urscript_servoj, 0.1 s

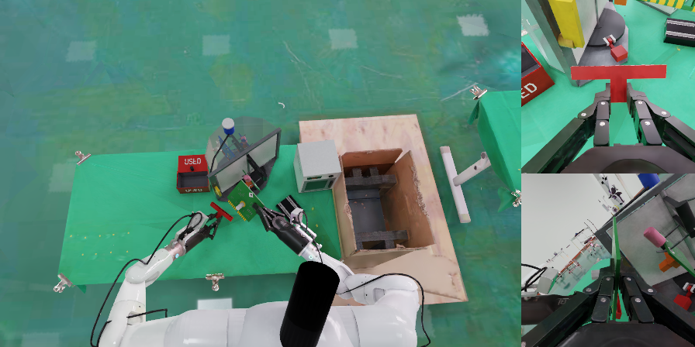R joints 44 -61 -93 66 -122 54 108, 420 74 256, 69 72 1, 57 -54 -62, 4. L joints -21 42 15 -70 60 40 3, 418 234 119, 62 -52 -59, -63 -77 1, 20. Camera 53 59 1468, 38 0 -93, -2 -100 -1
servoj([0.7759, -1.0606, -1.6229, 1.1549, -2.1234, 0.9441, 1.8887]) # right
rq_move(245) # right
servoj([-0.3582, 0.7288, 0.2532, -1.2277, 1.0441, 0.6934, 0.0490]) # left
rq_move(203) # left

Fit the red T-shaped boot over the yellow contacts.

rq_move(255) # right
servoj([-0.3043, 0.8085, 0.1342, -1.1401, 0.9508, 0.8339, 0.2926]) # left
rq_move(255) # left
